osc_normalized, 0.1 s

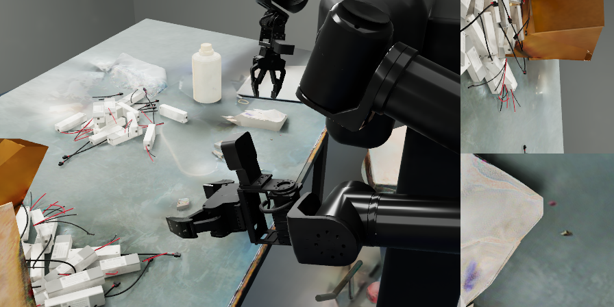R 352 -537 85, 0 26 -96, 80 58 16, 47. L 255 230 199, 95 -15 -28, -15 -99 -1, 107. Camera -115 939 753, 32 -81 -49, -93 -37 0

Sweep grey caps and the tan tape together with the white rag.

[-0.008, 0.010, -0.041, -0.004, 0.009, 0.003, 0.40, 0.000, 0.000, 0.000, 0.000, 0.000, 0.000, -1.00]
